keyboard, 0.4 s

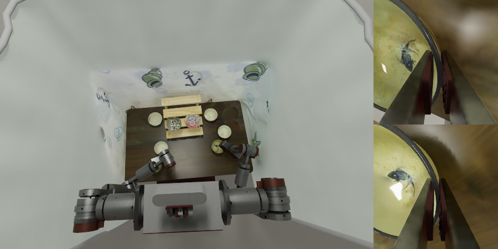R 267 1378 251, -18 97 15, 77 23 -59, 3. L -217 1379 158, -21 97 -9, 90 23 38, 6. Camera 1425, -1 95 32, 100 1 0

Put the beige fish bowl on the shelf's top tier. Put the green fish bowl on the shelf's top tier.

R> a3 r26 x3 L> d2 r39 w3 e4 x6
